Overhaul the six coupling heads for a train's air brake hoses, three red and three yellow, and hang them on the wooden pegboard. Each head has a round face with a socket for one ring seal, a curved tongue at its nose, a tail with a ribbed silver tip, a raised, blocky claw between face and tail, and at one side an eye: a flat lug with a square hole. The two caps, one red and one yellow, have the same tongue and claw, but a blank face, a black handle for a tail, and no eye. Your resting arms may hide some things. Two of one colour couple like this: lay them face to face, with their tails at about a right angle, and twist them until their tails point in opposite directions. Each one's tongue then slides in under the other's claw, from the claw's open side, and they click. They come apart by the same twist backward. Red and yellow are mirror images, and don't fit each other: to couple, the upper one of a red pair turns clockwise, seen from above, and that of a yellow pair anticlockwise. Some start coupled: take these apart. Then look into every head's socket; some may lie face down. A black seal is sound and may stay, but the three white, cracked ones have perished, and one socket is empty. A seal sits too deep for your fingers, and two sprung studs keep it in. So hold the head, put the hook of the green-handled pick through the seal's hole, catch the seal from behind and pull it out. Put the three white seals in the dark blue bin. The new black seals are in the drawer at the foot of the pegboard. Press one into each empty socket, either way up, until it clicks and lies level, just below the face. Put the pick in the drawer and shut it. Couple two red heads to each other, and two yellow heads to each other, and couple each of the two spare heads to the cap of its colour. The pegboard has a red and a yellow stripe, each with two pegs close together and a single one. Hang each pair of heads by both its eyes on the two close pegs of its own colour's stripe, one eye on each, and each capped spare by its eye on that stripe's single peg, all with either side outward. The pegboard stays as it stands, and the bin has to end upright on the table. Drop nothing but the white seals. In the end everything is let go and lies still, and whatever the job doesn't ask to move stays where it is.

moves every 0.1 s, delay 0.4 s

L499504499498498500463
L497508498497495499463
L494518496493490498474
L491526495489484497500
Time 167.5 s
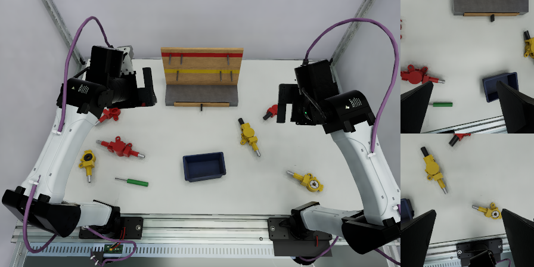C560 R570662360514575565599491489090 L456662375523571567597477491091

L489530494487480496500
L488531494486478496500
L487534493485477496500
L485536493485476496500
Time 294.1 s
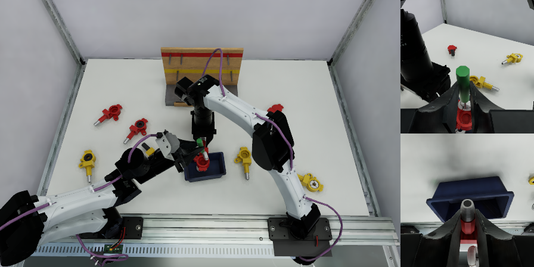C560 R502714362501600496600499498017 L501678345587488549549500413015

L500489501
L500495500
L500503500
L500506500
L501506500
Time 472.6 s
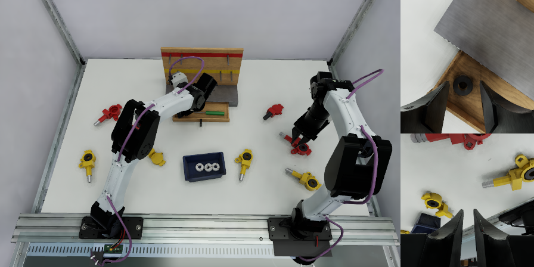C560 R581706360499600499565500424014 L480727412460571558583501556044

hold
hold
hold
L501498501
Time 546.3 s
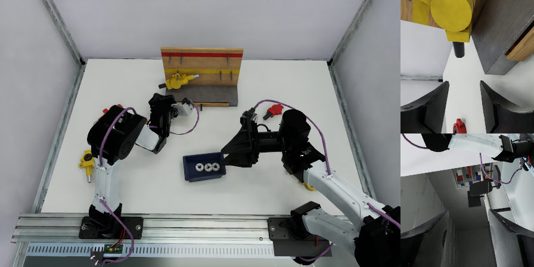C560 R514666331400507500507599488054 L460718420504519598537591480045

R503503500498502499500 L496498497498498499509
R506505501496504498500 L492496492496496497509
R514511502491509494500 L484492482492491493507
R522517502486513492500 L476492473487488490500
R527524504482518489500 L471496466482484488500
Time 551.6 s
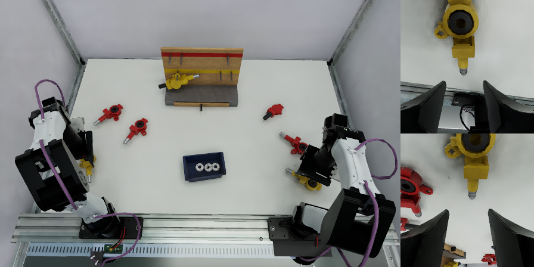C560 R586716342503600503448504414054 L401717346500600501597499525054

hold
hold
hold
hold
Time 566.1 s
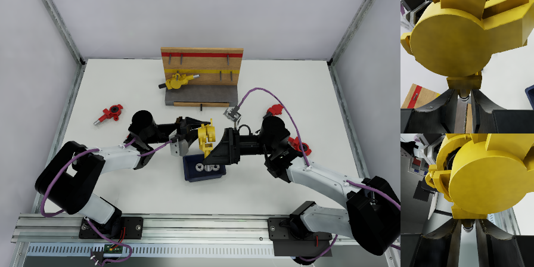C560 R502677332400503499502587549017 L507680361600493503507577437017

R501500500492501498490 L499493499505500500490
R500500501493501499490 L499493499504500500490
R500500501494502499490 L499493498503501499490
R501500501495502499490 L500494498
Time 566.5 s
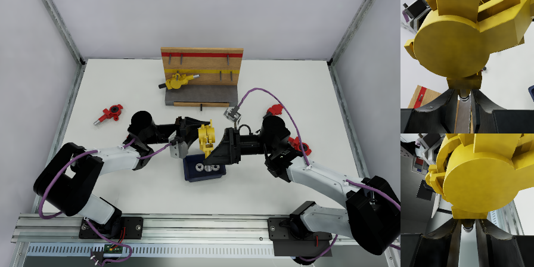C560 R502676331400503497502589546017 L507680361600494503507580441017

R500501501496502499490 L500495498
R500501501497502499490 L500495499
R500501502497502499490 L500495499
L500496499
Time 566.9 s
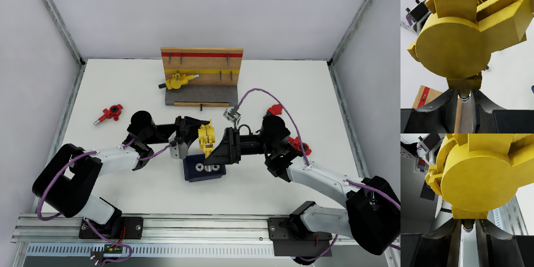C560 R502676331400504496502590543017 L507679362600494504507582443017

L500497500
L500498501
L500498501
L500498501
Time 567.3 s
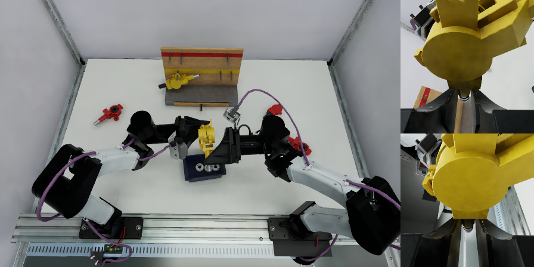C560 R502676332400504498503592540017 L507679361600493503507582443017

L500498501
hold
hold
hold
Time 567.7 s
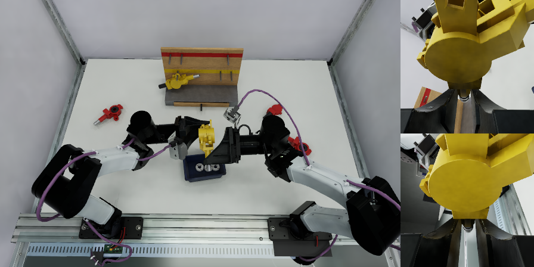C560 R502676332400505498503592539017 L507679361600493503507582443017

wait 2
R501500500
R501501501
R501500501499500500490 L500498501502499500490
R501499501497500500490 L500497501504499500490
R501497500494500499490 L500496502507499500490
R501495500491500499490 L499495503509499501490
R501494499489500499490 L499494503511499501490
R501494499488501500490 L499494503511499501490
R500494498487501499490 L500495502511500502490
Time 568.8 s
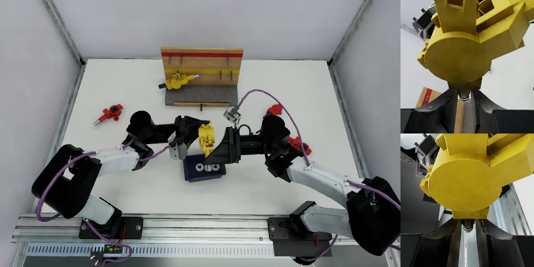C560 R502676332400505498504592539017 L507678361600493503508583445017

R500494498486501499490 L500495503511500502490
R500496499489501499490 L500497502508500502490
R499498500493501499490 L499499500504500502490
R499500500495500499490
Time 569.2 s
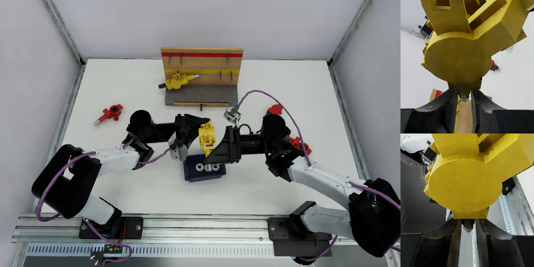C560 R502674331400505498504595530017 L507676362600492503508589455017

R499500500497500500490 L499502500
hold
hold
hold
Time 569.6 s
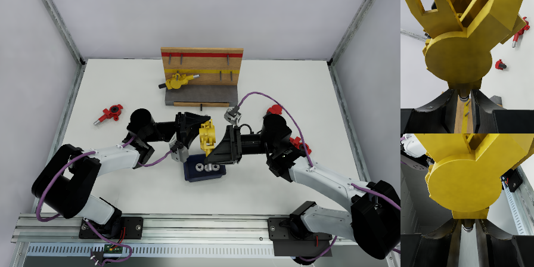C560 R503673331400505498505597523017 L507675363600492502508592462017

hold
hold
hold
hold
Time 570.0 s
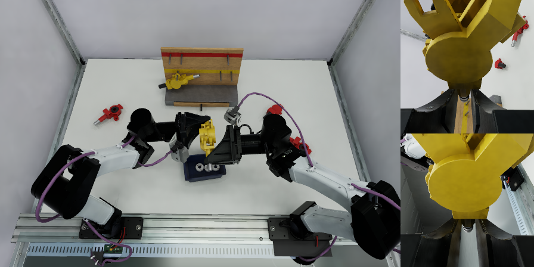C560 R503673331400505498505598521017 L507675363600493502507592461017

R499498501496501500490 L499497501505500500490
R499495500490501499490 L499495502510500500490
R499493500486501499490 L499492502514500501490
R499491500483502499490 L499491502517499501490
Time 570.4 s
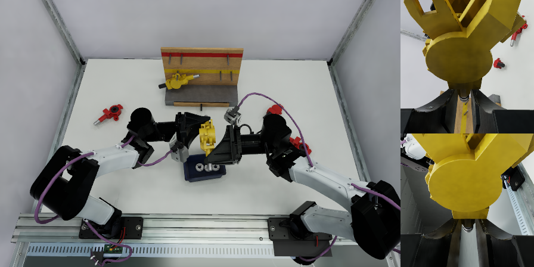C560 R503673331400505498505598520017 L507675363600494503507592461017

R500491500482502498490 L499491501517499501490
R500491500481502498490 L500492501517500501490
R500491500482502498490 L501492500517500501490
R500492500483502498490 L501492499516500501490
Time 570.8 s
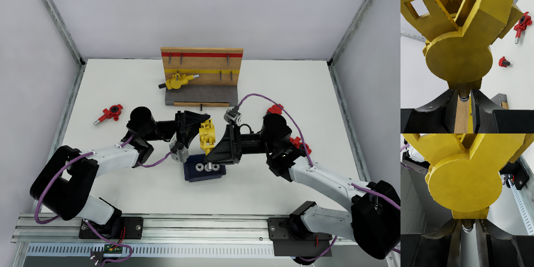C560 R502671331400505498505599512017 L507673364600494503507595470017

R500494500486502498490 L501494498513500501490
R500495501489502498490 L501495498510500500490
R501496501492502499490 L501497498506501500490
R501498501495502499490 L501498498504501500490
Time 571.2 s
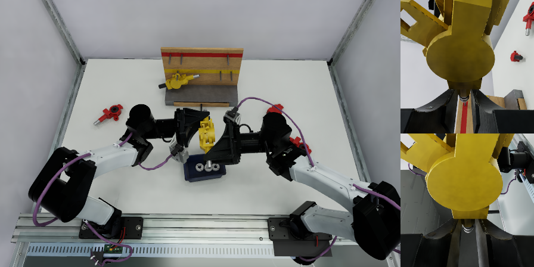C560 R502669330400505498505600497017 L506671364600494503506599485017

R501499501496501499490 L501499498
R501500501497501499490 L502499498
L501499498
L501500498
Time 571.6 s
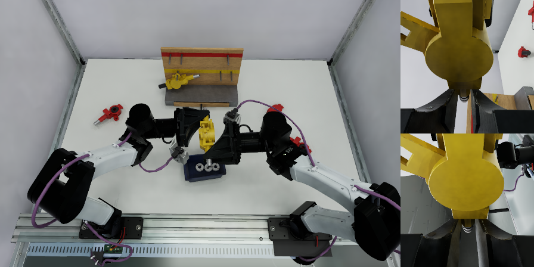C560 R502667330400506498506599489017 L506670364600495503506600492017

L501500498
L501500498
hold
hold
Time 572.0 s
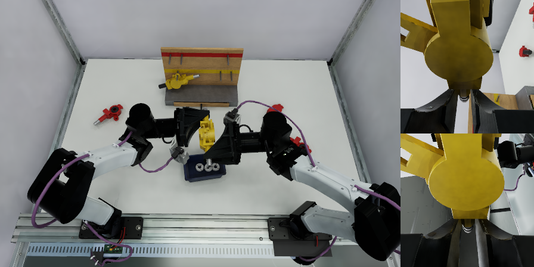C560 R502667330400506498506599489017 L506670364600495503505600493017

hold
hold
L500500500500500500538
L500500500500500500538
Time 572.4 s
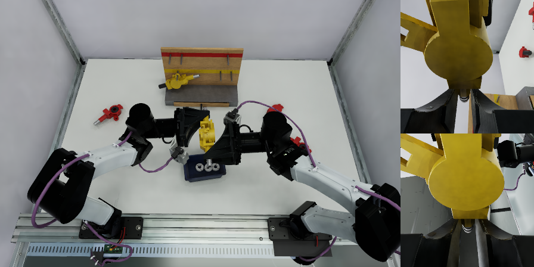C560 R502667330400506498506599488017 L506670364600495502505600493017

L500500501500500500534
R500498498504499501490 L500501503
R500497497505498502490 L500502504497498500500
R500497497505498502490 L500501503497498500500
R500497497505498502490 L499501504498498500500
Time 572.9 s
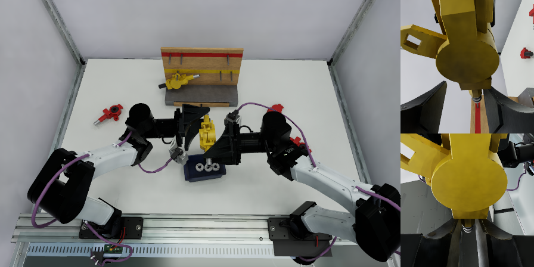C560 R502668331400508500508598482017 L506669363600494500506600496054

R500497497505498502490 L488502503
R500497498505498501490 L477503502
R501500504503502500490 L468504501
R501503509501505499490 L463508497
R503510522498513496490 L475510494496502501500
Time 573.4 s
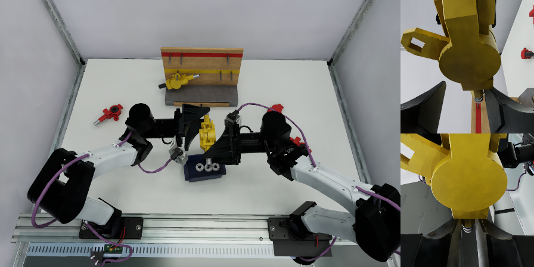C560 R502668331400508500508598483017 L506669363600494500506600496054

R504516533496519494490 L487512492496503501500
R505522543495525492490 L497513492495503501500
R506526547493527490490 L499514493495502502500
R506530549492529489490 L498515495494501502500
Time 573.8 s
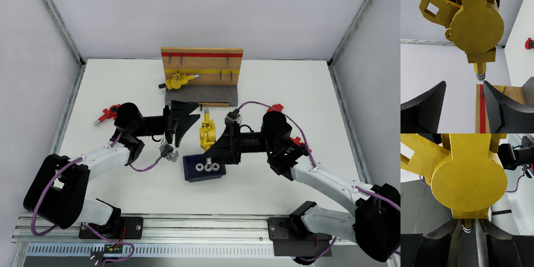C560 R502668332400508502507599486017 L496667366600493504507600499054

R507533550491530489490 L498515496494501502500
R507533551491530489490 L499513497494500502500
R508532551491530489490 L499508499496500501500
R509530551491531490490 L499504501
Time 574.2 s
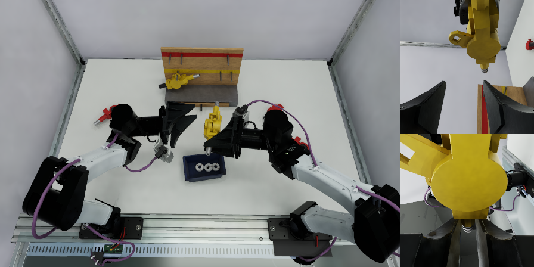C560 R503672344404513524509598483017 L496667364600492501508600499054

R509526551492531491490 L499503501
R509523552493531492490 L500502501
R508521551493531492490 L500502501
R508521550493531492490
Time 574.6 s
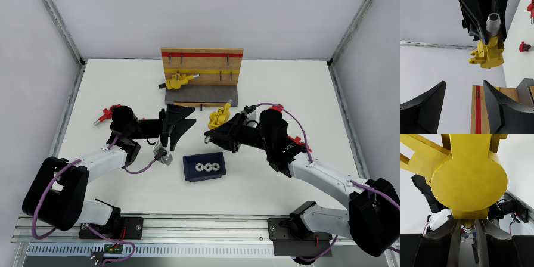C560 R505681357416526548514595473017 L495670363600494501506600495054

R509521549493531492490
R511522548494532492490
R512523548494532492490
R513524547494532492490
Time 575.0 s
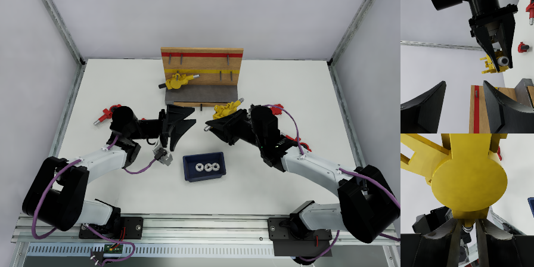C560 R507688372434536566514592465017 L495670363600494501506600494054

R514523546494532492490
R515523545494533491490
R516524544494533491490
R515519529495525493490
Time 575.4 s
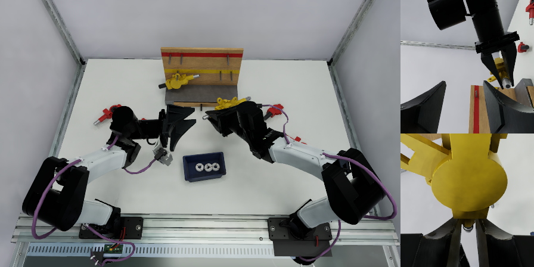C560 R508694385457543579512590457017 L495670363600494501506600494054

R517519525495523493490
R518519521495522493490
R514518523495521493490
R512517521496517494490
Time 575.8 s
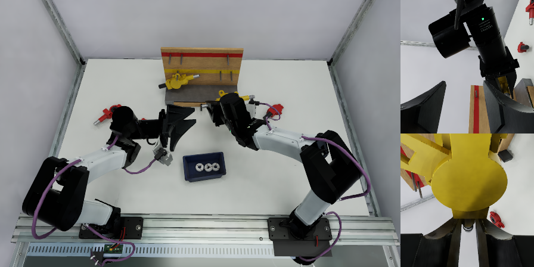C560 R508699400481549585506587451017 L495670363600494501506600494054

R513517514496514494490
R513514511497511495490
R512511509497509496490
R511510508497508496490
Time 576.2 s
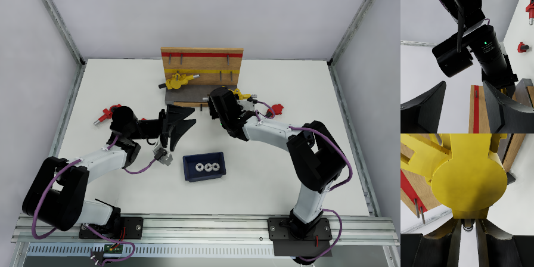C560 R510702407496551586501586449017 L495670363600494501506600494054

R511509506498508496490
R512510507498507496490
R513510508498507496490
R513510509498506497490
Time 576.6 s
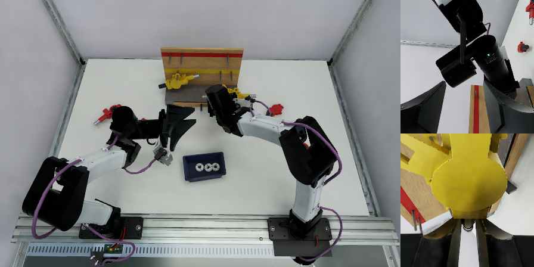C560 R509704410499552585501585448017 L495670363600494501506600494054

R512508507498506497490
R511508503498505497490
R509507501498505497490
R509507500498505497490
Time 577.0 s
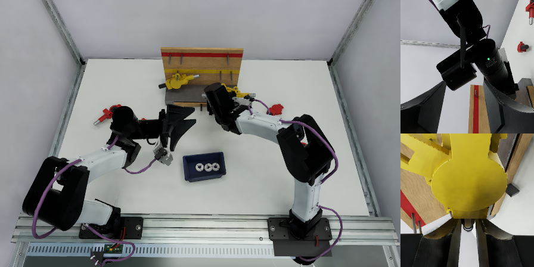C560 R510705412501553585500585447017 L495670363600494501506600494054

R509507500498505497490
R509508500498505497490
R508507500498504497490
R507506500498503497490
R505503500
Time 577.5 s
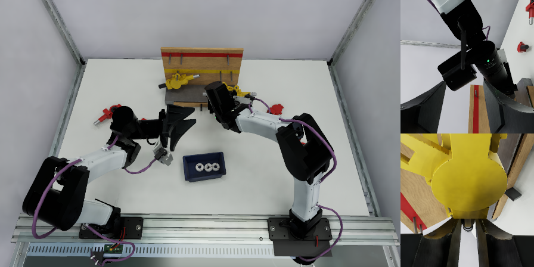C560 R511705413502553585500585447017 L495670363600494501506600494054

R503500500
hold
hold
hold
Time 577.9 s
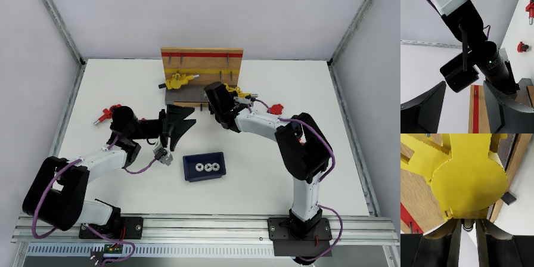C560 R512707413506554584501584446017 L495670363600494501506600494054

hold
R498499502
R497499503
R494499508501499500490
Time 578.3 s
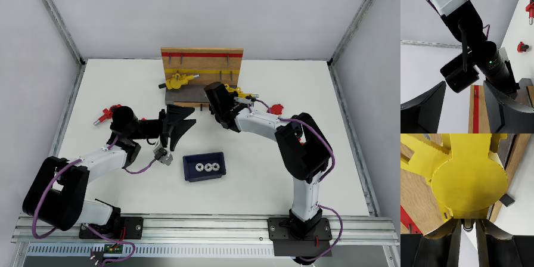C560 R513707413507554584501584445017 L495670363600494501506600494054

R491501510501498500490
R491503512
R491503511501497499490
R491502509501497499490
R493502508501497499490
R493502508501496499490
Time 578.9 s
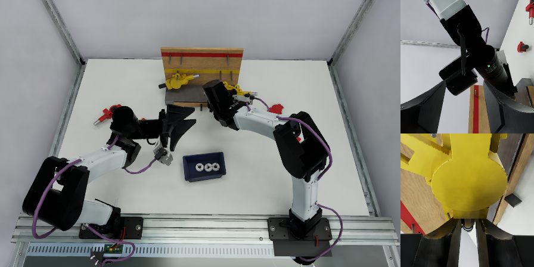C560 R511706416507553584500584446017 L495670363600494501506600494054

R494501507501497499490
R494501507501497499490
R494501506501497500490
R494500505501497500490
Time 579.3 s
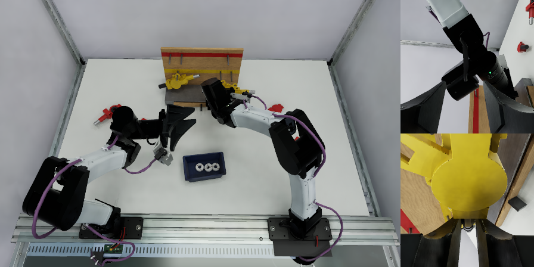C560 R510707419507553584501585447017 L495670363600494501506600494054

R495501504501497500490
R495500504501497500490
R495499503501496501490
R494498502501496501490
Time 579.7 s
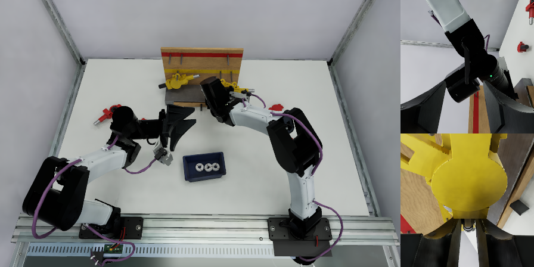C560 R510708420508553584501584447017 L495670363600494501506600494054

R494498502501496501490
R493498501501496501490
R492498501501496501490
R493498500501497501490
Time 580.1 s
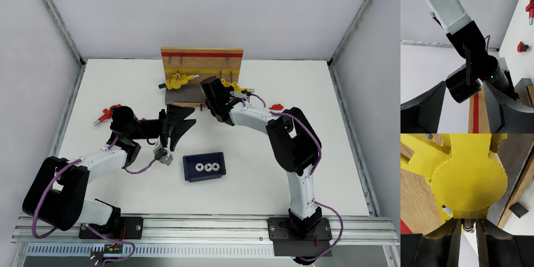C560 R510709421508553584502584446017 L495670363600494501506600494054

R494499500
R496500500
R497501499
R498501499
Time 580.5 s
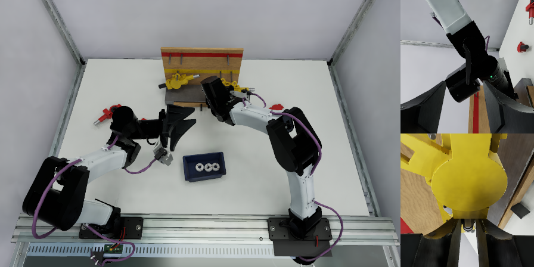C560 R510708421507553585502585447017 L495670363600494501506600494054

hold
hold
hold
R499500499
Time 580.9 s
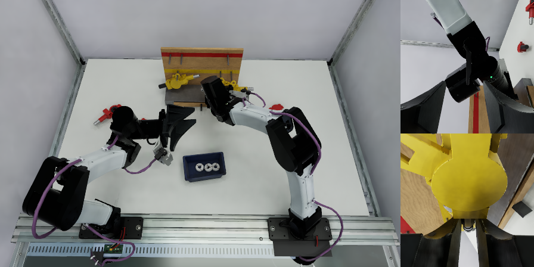C560 R509708421505552585503585447017 L495670363600494501506600494054

R498501499500499500490
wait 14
R500501498
R500503498
R500505497
R500507497
R500510497
R500511497
R501512497
R501508497
